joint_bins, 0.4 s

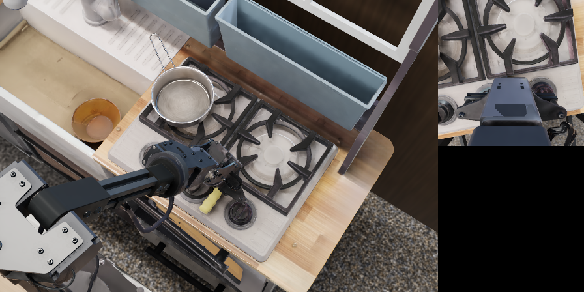R joints -12 5 45 1 22 0, 268 -55 21, 26 -6 -96, -22 -98 0, 13. Camera 31 -197 838, 32 20 -93, 54 -84 0

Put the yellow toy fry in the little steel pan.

169 117 82 102 191 217 0
